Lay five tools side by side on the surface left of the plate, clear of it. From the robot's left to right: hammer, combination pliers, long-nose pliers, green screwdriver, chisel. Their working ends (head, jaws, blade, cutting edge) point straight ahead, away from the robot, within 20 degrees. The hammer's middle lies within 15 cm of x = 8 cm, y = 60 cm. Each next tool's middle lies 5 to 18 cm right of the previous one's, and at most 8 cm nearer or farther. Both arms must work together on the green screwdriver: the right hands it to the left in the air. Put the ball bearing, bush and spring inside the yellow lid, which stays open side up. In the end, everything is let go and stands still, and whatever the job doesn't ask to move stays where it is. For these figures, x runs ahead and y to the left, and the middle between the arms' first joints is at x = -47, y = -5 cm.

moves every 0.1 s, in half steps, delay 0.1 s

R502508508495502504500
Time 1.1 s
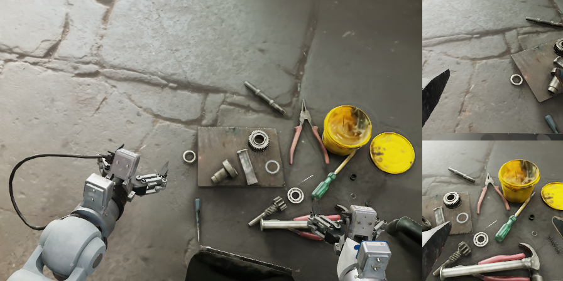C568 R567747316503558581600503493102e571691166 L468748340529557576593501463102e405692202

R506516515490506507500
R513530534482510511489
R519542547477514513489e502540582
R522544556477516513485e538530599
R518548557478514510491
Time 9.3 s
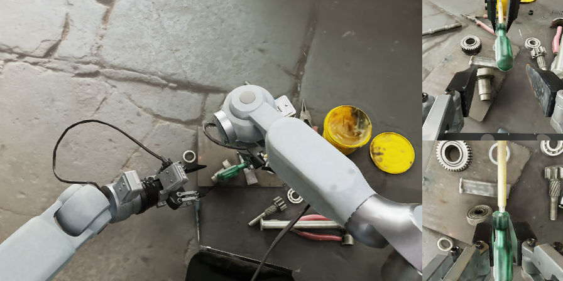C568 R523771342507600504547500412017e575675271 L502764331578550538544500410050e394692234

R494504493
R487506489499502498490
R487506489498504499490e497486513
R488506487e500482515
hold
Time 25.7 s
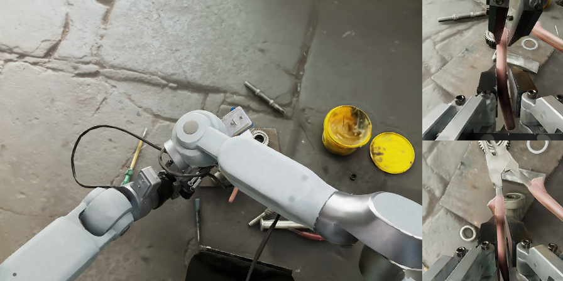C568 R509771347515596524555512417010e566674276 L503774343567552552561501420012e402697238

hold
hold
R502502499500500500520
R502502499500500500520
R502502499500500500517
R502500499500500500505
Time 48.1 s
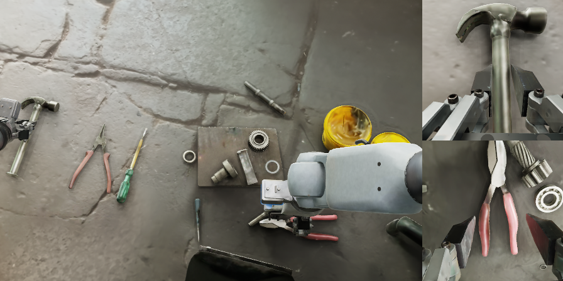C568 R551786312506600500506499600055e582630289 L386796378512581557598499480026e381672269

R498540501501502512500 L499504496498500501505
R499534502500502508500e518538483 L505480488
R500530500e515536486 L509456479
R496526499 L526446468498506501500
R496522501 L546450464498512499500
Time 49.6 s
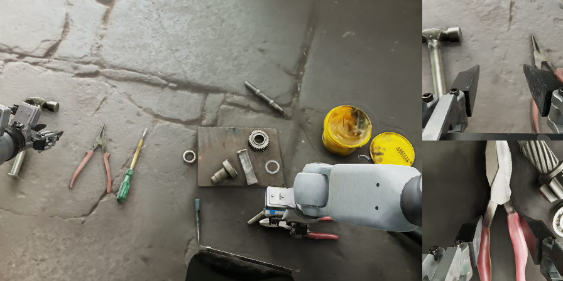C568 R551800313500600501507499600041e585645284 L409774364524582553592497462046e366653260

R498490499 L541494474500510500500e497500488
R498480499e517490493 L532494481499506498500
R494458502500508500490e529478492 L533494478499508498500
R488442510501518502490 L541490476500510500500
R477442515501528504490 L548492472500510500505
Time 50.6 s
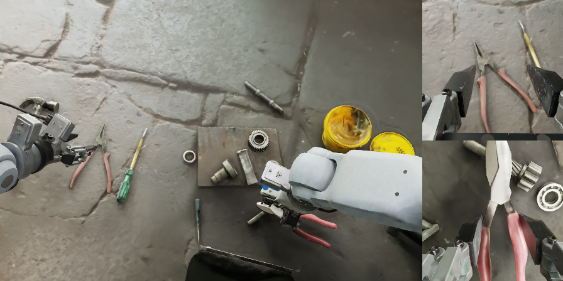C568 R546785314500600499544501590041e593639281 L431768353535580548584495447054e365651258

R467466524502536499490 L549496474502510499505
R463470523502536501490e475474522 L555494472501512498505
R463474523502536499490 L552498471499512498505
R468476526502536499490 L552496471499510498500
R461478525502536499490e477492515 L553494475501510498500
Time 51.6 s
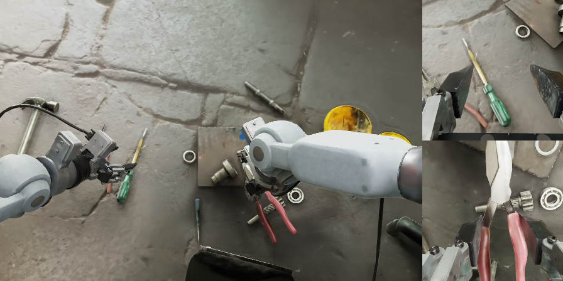C568 R530774324501600500592499540041e583636287 L456765343546578544573495432060e366656258

R459490526502538501490e470506512 L552496477501510498506
R464490527502536499490 L554496477503510497500
R468492528502538499490 L554498477504510499500
R465496522502538499490 L554498477502512499500
R468496519500538500490e500556485 L550498478501512498500
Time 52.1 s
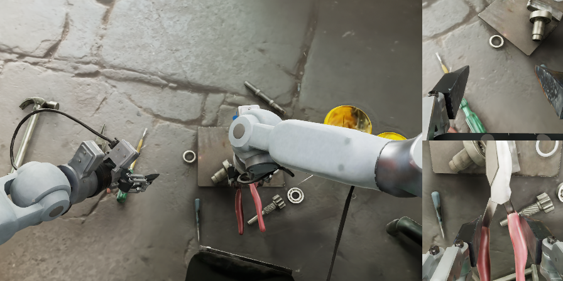C568 R521773329501600500600499506041e578640289 L469764337550576541567496426067e369660258

R470496519501538502490e506566478 L547498481503510497500
R467498515501542504490 L541500482503510497506
R471496514501540502490 L539500483501510498506
R475496515501538502490e493554481 L534500487501510498506
R479498514500540500490e496564472 L532502487503510497500
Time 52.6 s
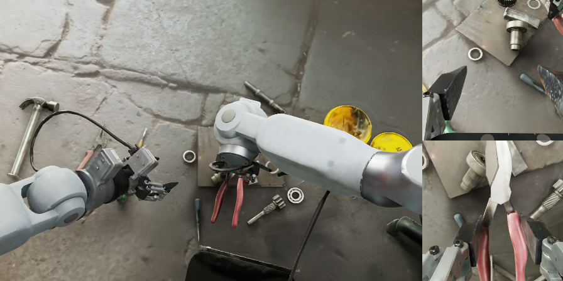C568 R515772333501600500596499472041e577650286 L479763334556573539561496421072e371664259

R475500507499542502490 L526504489503510497500
R475498507501540502490 L522506488502510499500
R480496510501538502490e487548477 L519504493504510499500
R484498509501538502490e488558470 L519504493503510497500
R476500504499542504490 L512506492503508497506
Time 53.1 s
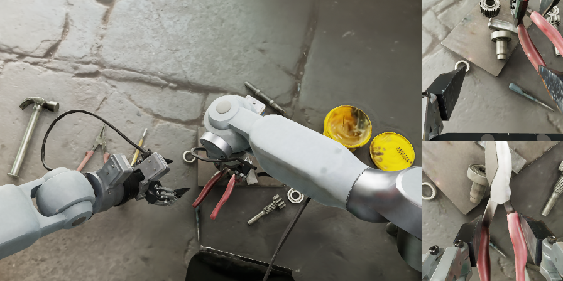C568 R512773335502600501580499440041e575662281 L486762331561570536553497415074e373666260

R479498506501540502490 L513506494504508499506
R485496506501522502490 L507506494502506499505
R489496505501520502490e486528485 L507506496502506499500
R490498507500530500490e481534483 L509508495502506499500e507512496
R482498501499524502490 L509506495e507512496
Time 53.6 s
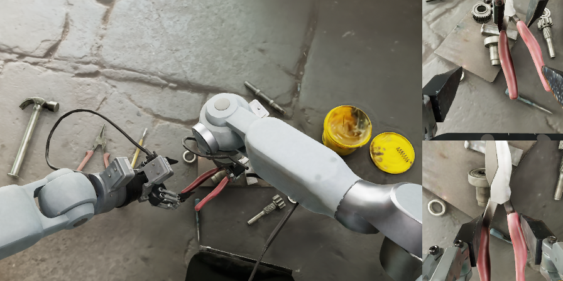C568 R510773336502600501563500422041e572669277 L489762330565568535548499413080e374667260

R480496503499520502490 L508508498502504499500
R486496510500526500490 L508510498502506499500
R488498508500520500490 L507510496
R490498503501506502490 L501506498
R496496501 L499504498
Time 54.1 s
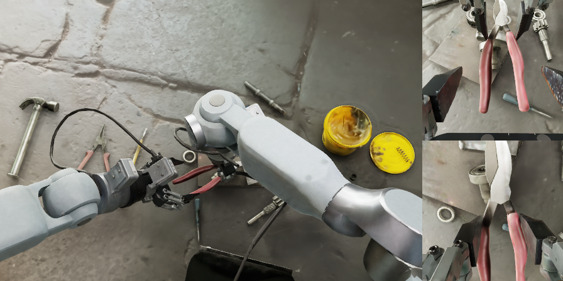C568 R507773337501600500545499411041e568673276 L492763330567567533545499411080e375669260

R498496501 L498504499
R494494502 L498504499
R494496502 L498504499
R496496501 L498504499
R496496501
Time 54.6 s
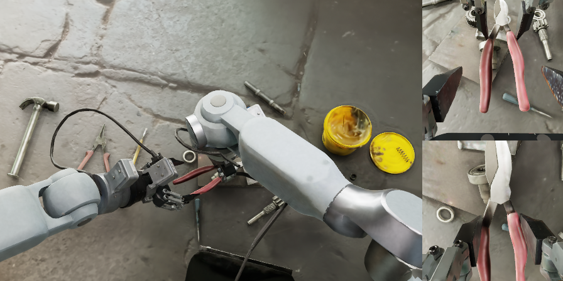C568 R507773337501600500545500411041e568673276 L492763330567567533545499411080e375669260

R499498502
hold
hold
L514514506502502499505
L528526511502502499505
L533532514499500498505
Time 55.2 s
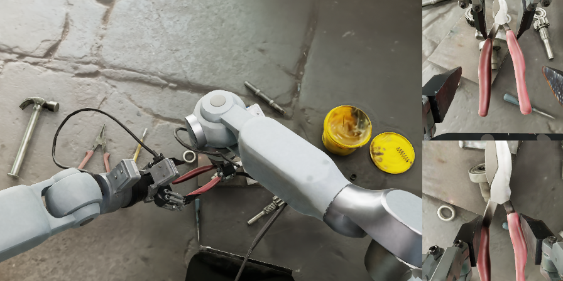C568 R506773337501600500545500411041e568673276 L493765330567567533544500410082e377671261

L527530513
L518522512
L517518510
L515516510
L515514508
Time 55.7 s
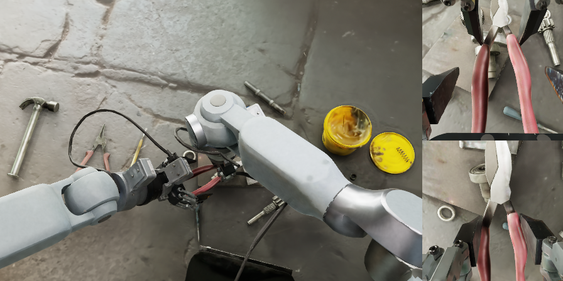C568 R507773337501600500545500411041e568673276 L499771333567566533544500410086e383677263

L508508506
L509508504
L510508506
L512508505
L510508506
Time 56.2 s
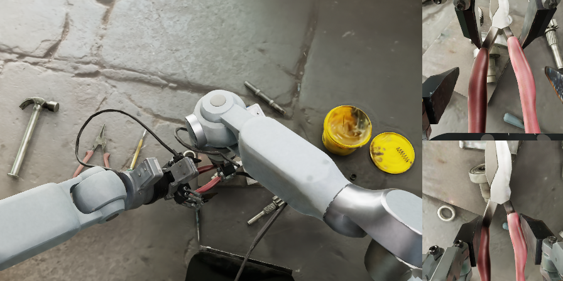C568 R507773337501600500545500411041e568673276 L502774334567566533544500410086e386680264

L507506502502500499460
L502502501502500499460
L500500500500500500460
L500500500500500500460
L500500500500500500460
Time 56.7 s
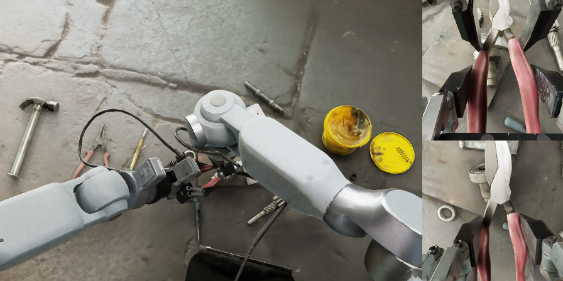C568 R507773337501600500545500411041e568673276 L503775335567566533544500410057e387681264

L500500500500500500460
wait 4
R500500500500500500517
R500500500500500500517
R500500500500500500515
R499502498500500500505 L503496503
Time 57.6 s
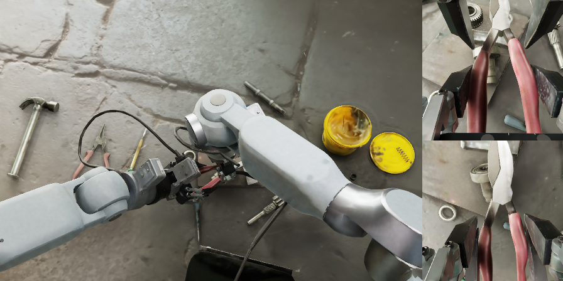C568 R506773337500600500545500411051e568673276 L503776334567567533544500410057e387681264

L503496503
L503496503
L503496503
R501490498 L502496501
R503480497
R521462494499500498500
R536448494501500496500
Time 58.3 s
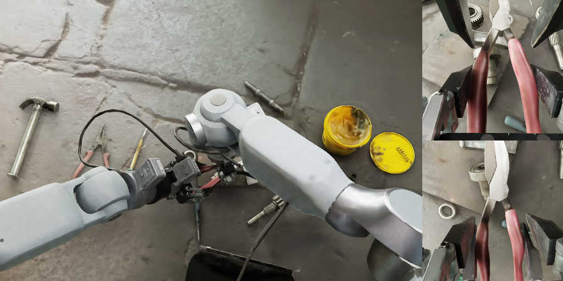C568 R506771337500600500545500411056e569672276 L503775335567566533544500410057e387681264

R554466491506500492500 L490498503
R563488487508498492500 L479498506
R559508480506496490500 L452500513500492500490
R546514485504496493500 L432500517500484500490
R535516484502498493500 L423504515498482501490
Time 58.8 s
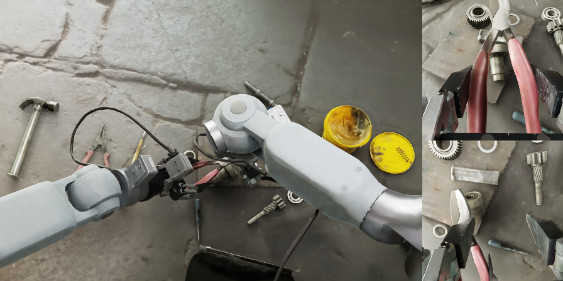C568 R520766334507600505546501411056e581669273 L497774337567566536547500412057e384678263

R542520486504498493500 L429502513498484501490
R540522487504498493500 L428502516498484501490
R539522485502498493500 L427502514498484501490
R537522485502498493500 L425504515501484502490
R538524487504498493500 L427504514501482502490
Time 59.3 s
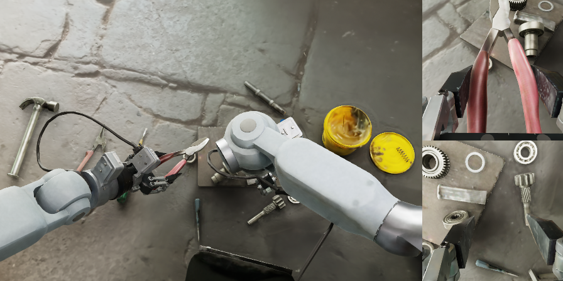C568 R530770332513599508548501412056e586669270 L479774342561566545560500420057e377673258

R536524488504500493500e515492496 L429506513498482501490e482488474
R532522487502500493500e512490499 L429506513498484501490e485488475
R531518493504498491500 L426508516498484501490
R530516496504498493500 L421510516499484502490
R525516493504498493500 L421512516499482502490
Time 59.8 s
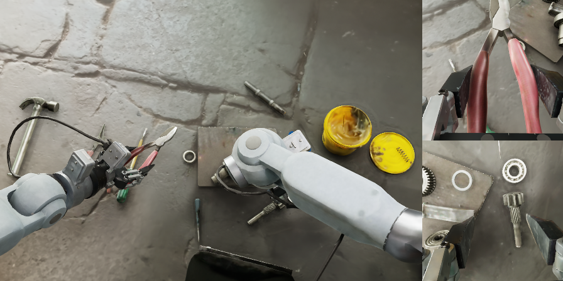C568 R538775330519597512548501413056e589669268 L462774347554566553571499429057e373669254

R525518491504498493500 L421514516498482501490
R518518491502498493500 L421514516499484502490
R519516493502500493500 L419516516499484502490
R519514495504500493500 L420516518501482502490
R517514495504498493500 L421518516499482502490
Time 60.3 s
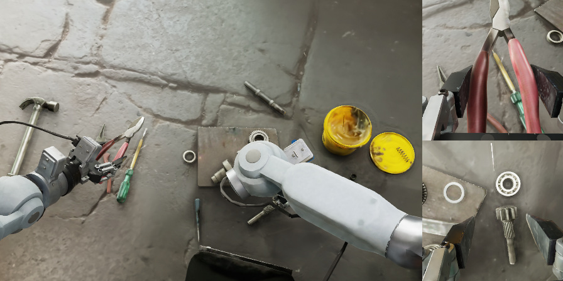C568 R542778329524596515550501413056e590669267 L446775351546566559579499439057e370666251

R515514494502498493500 L421522514499484502490
R513512494502498491500 L421522516501484502490e502506483
R513512496504500491500 L421524516499482502490e503510482
R511512495504500493500 L425528513498482501490
R513514494502498493500 L425530515498482501490
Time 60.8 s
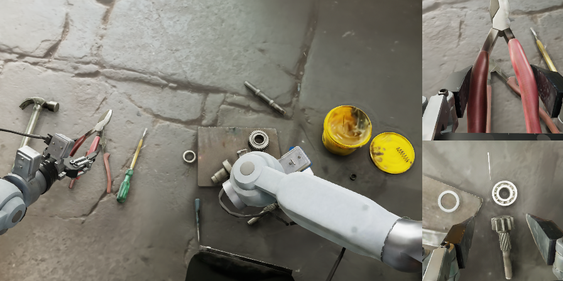C568 R546781328531593519551501414056e588670267 L427780357536566566588499452057e371667248

R512512497502498493500 L425534513499484502490
R512514499504500493500 L428540512499482502490
R512516499504500493500 L433544514498478501490
R509514495500498494500 L451532511498484501490
R505506496 L461530509501484502490
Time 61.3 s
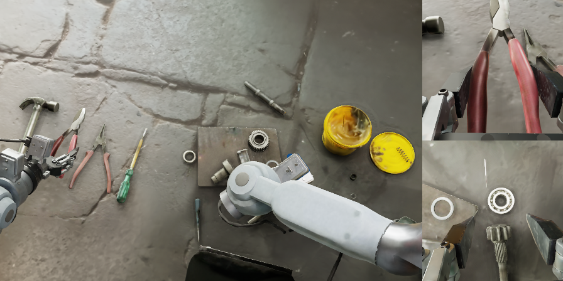C568 R548784328536591522552501415056e587672267 L412788360526567570594499466057e374672247

R504502499 L465532510501480502490
L476530503498484501490
Re502510491 L480524503498488501490
Re501510489 L479522506501490502490
R501502498 L484522502501492502490
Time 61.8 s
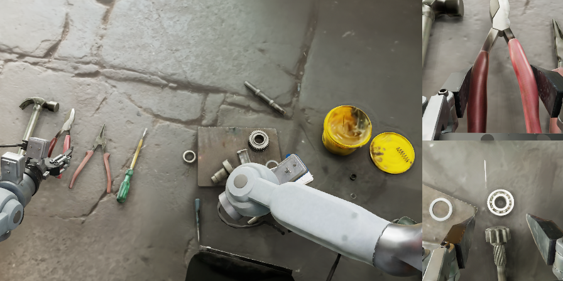C568 R549784328537590522553500415056e586673267 L407794362517567573598499478057e378677247

R504500499 L487516499
L489512499
L491514498
L493518498
L493520498
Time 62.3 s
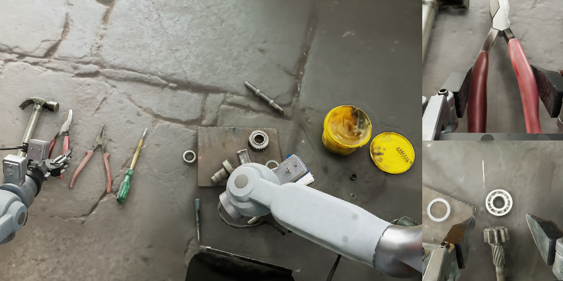C568 R549785328537590522552500415056e586673266 L406798362514566574598500481057e381680248

L493516498
L493510498
L495504497
L497502497
L497502497
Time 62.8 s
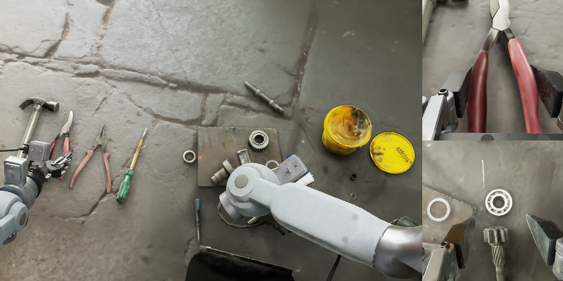C568 R549785327537590522552500415056e586673266 L405800362514566573598500481057e382681248

L497502497
L497502497
L498502499
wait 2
R508518506500500500506 L498502499500498500514
R515536508500500500506 L498502501500498500514
R519540507500502500506 L500500500500500500512
R517536508
R513530509 L507480488
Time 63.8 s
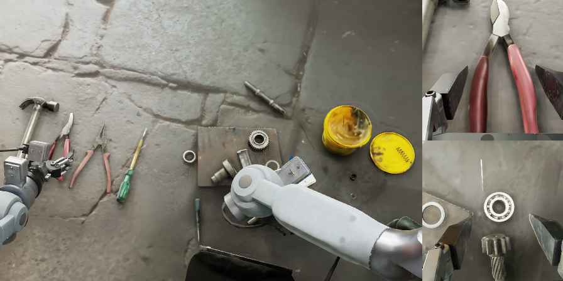C568 R551790329536590522552500415062e585676265 L405800362514566574598500481069e382681248

R512528507e487524485 L513458478
R510524506e489524482 L535448476495498497500
R507524502 L556452476490498494500
R505520505 L574456482490498494500
R506518507 L571462487491498496500
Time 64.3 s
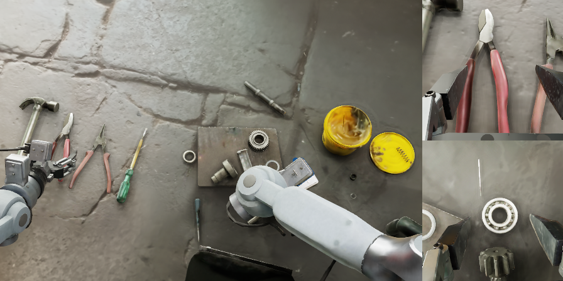C568 R554796330536590522552500415063e583679262 L409792358513569571599499483069e376675245

R505514505 L575470487490498494500
R505512505 L572474490490496494500
R503508503500500500460 L571476493491496496496
R501504502500500500460 L576476498491498496500
R498502501500500500460 L575478500491496496495e525528499
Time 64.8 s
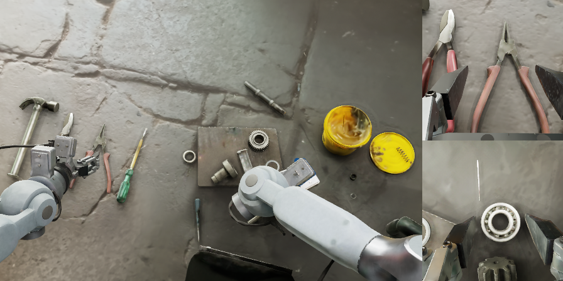C568 R555799331537590522552500415046e581681262 L426785354512576564599495488068e376675245

R498500501500500500463 L575480500493496496500e529532498
R498500501500500500463 L575482500492496494500
R498500501500500500463e498508492 L571484501491496496500
R501476502e514500490 L571484503491496496500
R504450499 L575486500491496496500
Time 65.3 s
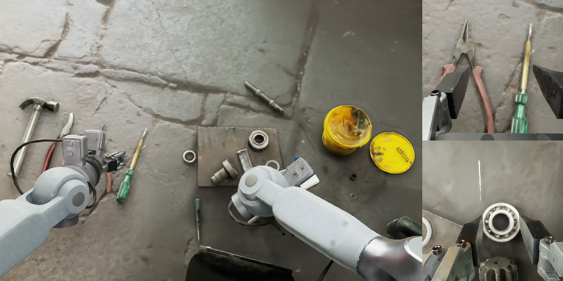C568 R555799331537590522553500415038e581681262 L441782353511581558599492492064e382682246

R515432510502496501490 L574488498491496496500
R522426519502492501490 L577488499491496496500
R538432518502492501490 L573490501491496496494
R546440523502492501490 L575492502491496496494
R552446523502492499490 L571494501491496498500
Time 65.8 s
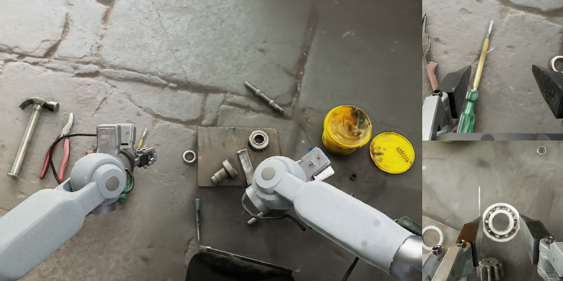C568 R561785332535591523556499417038e592674260 L461780353510586550599489498061e394691251

R557458526502490499490 L568496500491494498500e540514541
R563470526502490499490 L568496500489494499500e538508548
R572476526502492499490 L568496504492496500500
R570484528502494499490 L571496503491496498500
R573490530502492499490 L568502498489496499500
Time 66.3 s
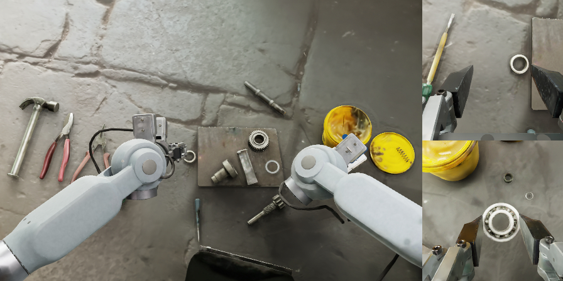C568 R576778337533591526562500422038e603667257 L478779353509590543599488504059e406695259

R575496529500492500490 L566500500489496499500e548504545
R578504528499494498490e514498484 L566500500489496499494e547500549
R577510531501494498490e508504485 L566498507492496500494
R573516525502494499490 L569502502489494499495
R577524522501494498490 L565504501489494499500
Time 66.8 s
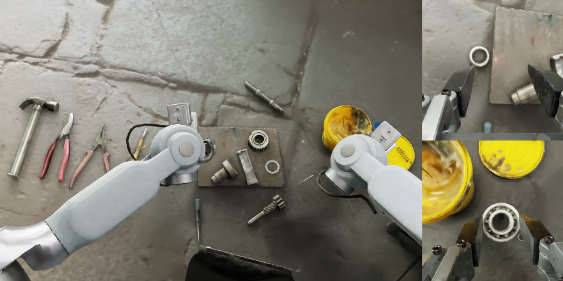C568 R592779344530591529568500427038e606665254 L495779352509593535599487509054e420698268

R575528525501494498490 L559504502490494501500e550490546
R569530524499494498490 L557504503490494501500e545484552
R563534524499492496490 L554504506490494503500
R556536524501490496490 L551506503488494501500
R542526515499494498490 L534504501490496501500e531482537
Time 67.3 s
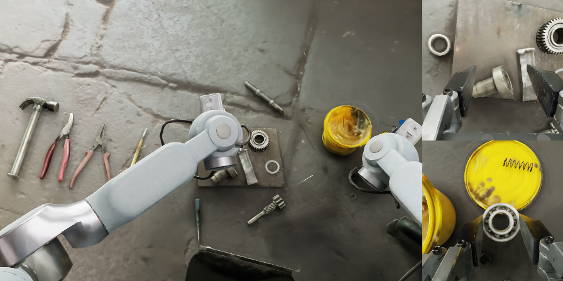C568 R607787350528591531574501432038e605666255 L511780352508596526598488516053e434696276

R536524509499494498490 L522504504490494501494e522476542
R526524511499492498490 L521504507490494503494
R522522506499494496490 L521504502492496502500
R521520507 L519504501492496502500
R516518506499498498490 L513506501490494503500e517476533
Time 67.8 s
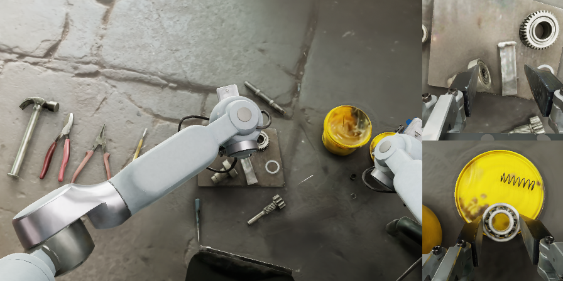C568 R613793354527591533577500436038e601668258 L518781352506598518597490521047e443692283

R513516503e485516500 L515502502492494500500e513472538
R513512503e487514499 L507502509497498503500
R507514502 L505506505496498501500
R507512504 L510508499494498500500
R511514503 L511506501494496502500e515480523
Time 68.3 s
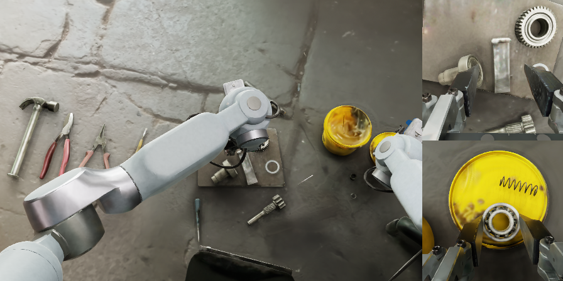C568 R614797355527590533578500437038e597670260 L521782352505599512596492525047e447688289

R509508502 L507502502e507480525
R506504498 L500500506
R504500499
R504500499
hold
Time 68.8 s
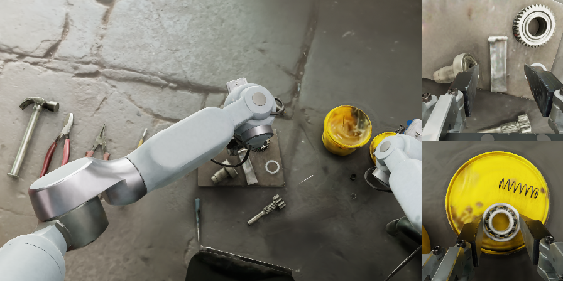C568 R615798356527590533577500437038e595671261 L522782353504599510596493527047e449686292

hold
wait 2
R500500500500498500514 L501518498501500496493
R500500500500498500513 L500538494502498493493
R496490495500500500511 L493554490501496496491
R495480489 L495558489501496496494
